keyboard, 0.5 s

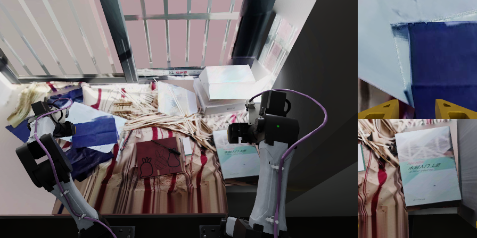R 231 625 365, 2 89 46, 100 -2 -1, 93. L -524 872 529, -7 91 41, 98 0 18, 26. Camera 942, 0 82 57, 100 0 0

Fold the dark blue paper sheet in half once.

L> a1 f8 w4 x1
